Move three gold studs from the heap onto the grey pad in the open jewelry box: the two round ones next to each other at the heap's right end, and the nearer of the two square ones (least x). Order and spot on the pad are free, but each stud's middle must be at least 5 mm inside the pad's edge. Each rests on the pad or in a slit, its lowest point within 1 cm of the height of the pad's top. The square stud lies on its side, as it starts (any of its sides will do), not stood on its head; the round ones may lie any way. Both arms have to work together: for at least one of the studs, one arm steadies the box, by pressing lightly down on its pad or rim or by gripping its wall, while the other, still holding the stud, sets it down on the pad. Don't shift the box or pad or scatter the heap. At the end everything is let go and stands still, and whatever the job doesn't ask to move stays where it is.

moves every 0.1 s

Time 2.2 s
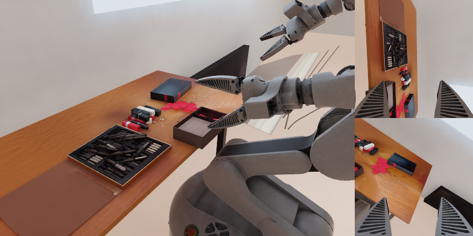C529 R587573525435564541517460590119e711538513 L518581411421536549471407522119e664546336

R497501495499498499460 L498501505497504500476
R493502490499495498460 L495501510493507500476
R491502489499494497460 L493498516492509501491e463521468
R494501495499496498460e500479509 L495494513496507502500e470511470
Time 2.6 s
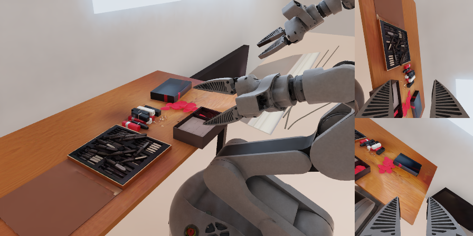C529 R584573521434566536510460591054e709536516 L517583414425541553473409532093e656552329

R494501495499496498460e501478508 L495496510496507502500
R496509489498496496483 L494500510494507501500
R492505489498495497500 L493500514492509501500
R494502493498496498500 L495499512495507501500
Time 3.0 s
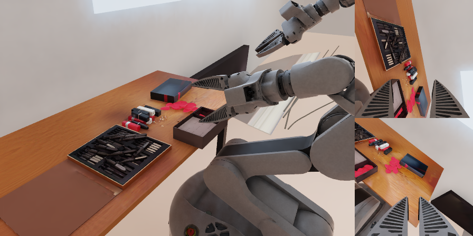C529 R582575517434569530502462593024e707529519 L515583418430545556477412542094e644557322

R494502494499496498500 L495498511495507501500
R492502492499496498500e491487509 L495501511494507501500
R491503491499495497500e489485510 L494500513493508502500
R493505492499496497500 L495500511494507501500e461503483
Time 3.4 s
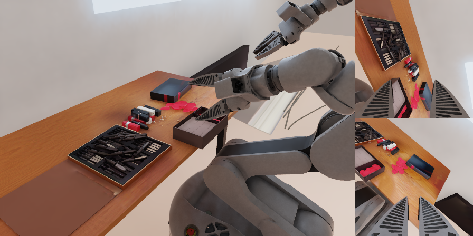C529 R579576512435572524495464593024e703525522 L513584422436550558482416551094e631561319

R493503493499496498500 L494499511494507501500e457498480
R492503491498495498500 L493502510493507501500
R490503492499495498500 L493501510493508501500
R492503495500496498500 L493500509494507501500e458489484
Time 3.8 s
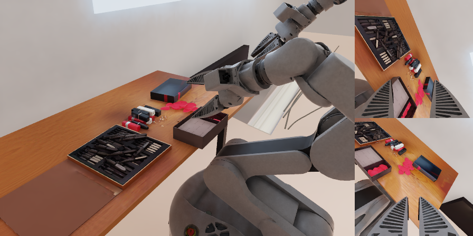C529 R576578508436574518487466593024e699523525 L511585426442555560487421560094e615561313

R492503494500495498500 L493500509494507501500e455482481
R491504492499495497500 L494503509493507501500
R491504492499495497500 L492503510493507501500
R492504492499495498500 L494501510494507501500e458477490
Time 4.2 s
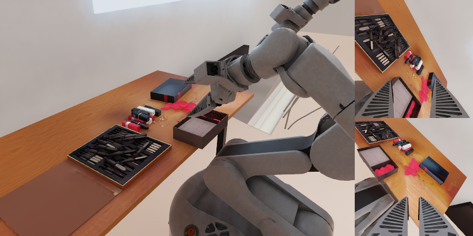C529 R573580503437577512478468592024e694520528 L509586429447560560494427568094e599556308

R492504494499496498500 L495501510494507501500e456469488
R491504493499496497500 L494504509493507501500
R489502493500495498500 L493504509493507501500
R484492499502496500500 L494502509494507501500e462469498
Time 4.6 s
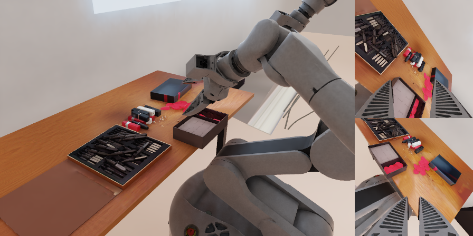C529 R573585498441581504470474592024e690521530 L507587433453565560501433574094e583546306

R481489499502496500500 L494502510493507501500e461460498
R481489495502494500500e469500518 L493505508492507501500
R480489493502493500500e466500519 L492504509493507501500
R480489492502493500500e460511517 L493502508494507501500e469460507
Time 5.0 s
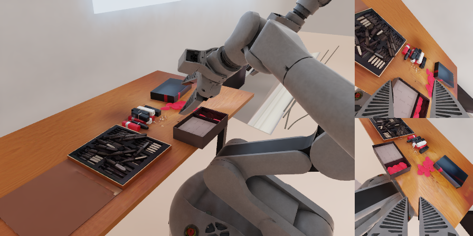C529 R570588496444583500465476591024e682524534 L505589437459570558509440579094e569533307

R479489492502492500500e456520514 L493502508494507501500e469453508
R477489487501491501500e454523511 L493506507492507501500
R476489487501491501500e458518508 L492505509492507501500
R479489493501493501500 L490499509494506502500
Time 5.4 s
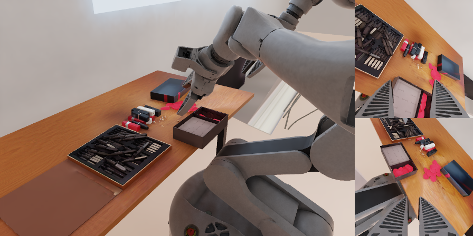C529 R566588491447584495455477586024e668532537 L505593441466576555517448583094e557517312

R485496493500495500500 L488497508494506503500e479472517
R488502492499495499500 L489499509494507502500e479488517
R488503493499495499500e486497503 L484489513495507503500
R489503493499496499500 L481484515496507504500
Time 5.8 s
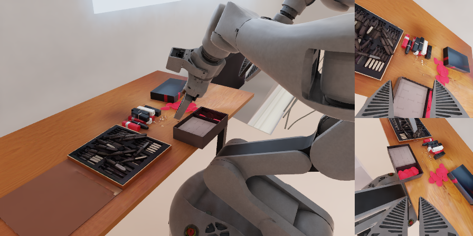C529 R562590486450586489448480583024e661534537 L503597442471582549525457587094e549514319

R487501493499496499500 L484485518497507504500
R489504492499495498500e485495503 L488493516496507503500
R487502494499495499500 L491497515496507502500
R486501493499496499500 L488494514496507503500
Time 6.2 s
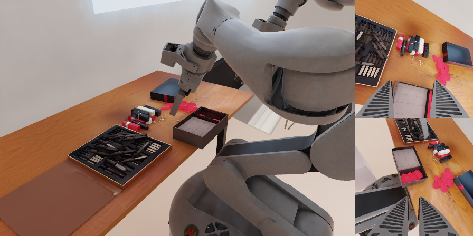C529 R559593482453587484441483579024e655533538 L501599447476585546534463587094e541519326

R491506491499496498500 L486494512495507503500
R488503494500496499500 L485492512495506503500
R491506492499495498500 L484490514496506503500
R489504493499495499500 L486491515496507503500
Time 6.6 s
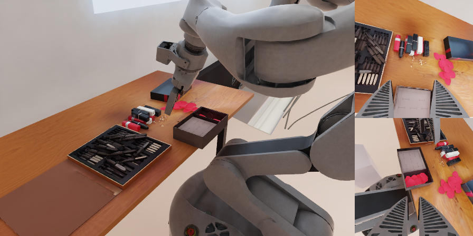C529 R556596478457588479435486575024e649534538 L498601450479589540543471586094e534513335

R494503495499497499500e494491502 L492493510498505502500
R494504495499497498500e493489503 L492493510497504502500
R487501497500497500500 L494503509495506501500e487487522
R487503494499496499500 L490496514496507502500
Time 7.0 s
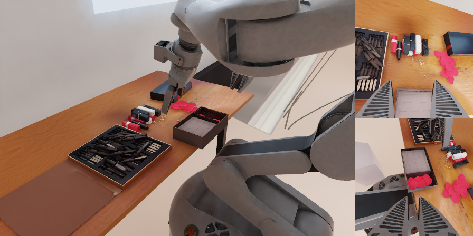C529 R554598475461589476431489571024e646532538 L496601454481591536549477584094e529509342

R490506490499496498500 L491498513495507501500
R491503494e491488503 L495501508496505501500e491488520
R493505495499497499500e494484504 L495498509497505501500
R486499497499496500500 L493499510496506501500
